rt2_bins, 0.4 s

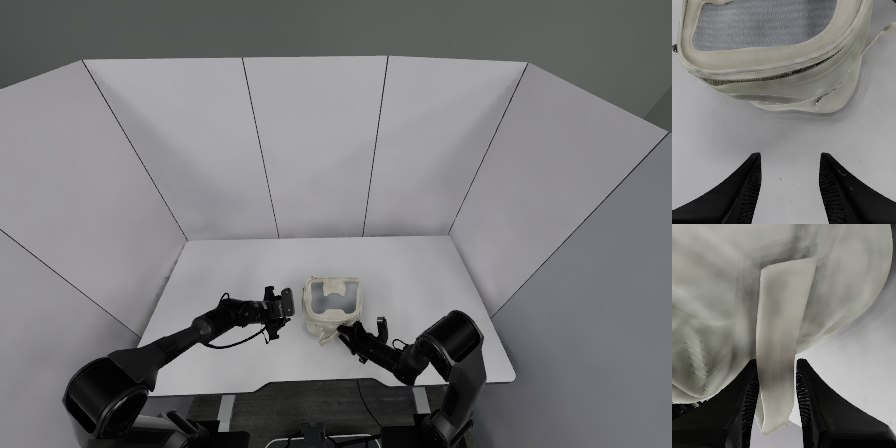R 247 -77 82, 59 71 -38, -40 -16 -90, 24. L 295 97 131, 40 -39 -83, -92 -17 -36, 39. Camera -89 -34 904, 70 -3 -71, -3 -100 1

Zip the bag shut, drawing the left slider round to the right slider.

0 127 127 129 128 128 138 220 162 127 143 132 138 92 153
